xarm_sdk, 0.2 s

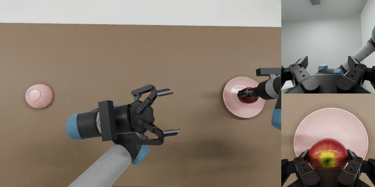R 565 -493 76, 0 2 -100, 3 -100 -2, 73. L 463 -84 438, 14 -91 38, -99 -15 0, 85. Camera 431 1 869, 17 -1 -99, 1 -100 1
right.set_servo_cartesian([565.4, -492.7, 76.5, -179.1, 0.0, 1.5])
right.set_gripper_position(732)
left.set_servo_cartesian([463.4, -83.7, 437.8, 0.3, -67.7, 98.4])
left.set_gripper_position(847)

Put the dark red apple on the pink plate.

right.set_servo_cartesian([563.2, -499.7, 72.1, -180.3, -0.1, 0.5])
right.set_gripper_position(334)
left.set_servo_cartesian([463.6, -83.7, 437.6, 0.5, -67.8, 98.2])
left.set_gripper_position(848)
